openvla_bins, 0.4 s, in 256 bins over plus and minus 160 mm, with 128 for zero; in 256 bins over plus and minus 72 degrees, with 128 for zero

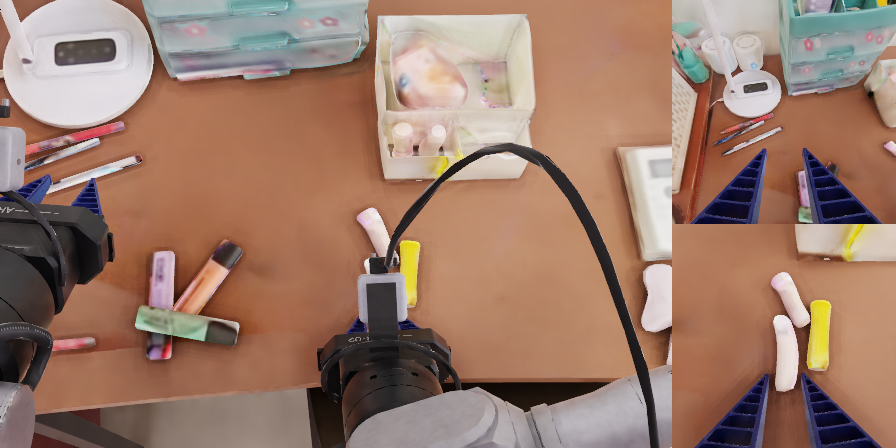R 45 98 882, -5 -42 91, 100 -8 2, 32. L -223 -33 703, 6 -56 82, 100 7 -2, 37. Camera 873, 0 -34 -94

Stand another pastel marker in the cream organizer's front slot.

128 127 128 128 128 129 68 128 128 128 128 128 128 88
